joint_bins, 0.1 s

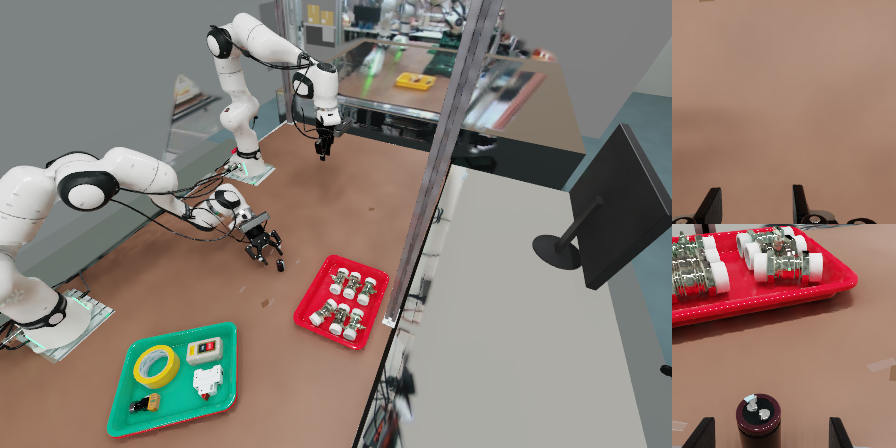R joints 66 49 -5 -91 -69 121 131, 495 -2 57, 80 -30 -53, -34 -94 1, 70. L joints 8 -3 -19 -117 -2 113 -10, 521 413 307, -1 0 -100, -1 -100 0, 46. Camera 1007 -563 968, -29 65 -70, 91 42 2

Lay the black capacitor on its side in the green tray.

128 129 128 128 128 129 128 199 128 128 128 128 128 128 128 133
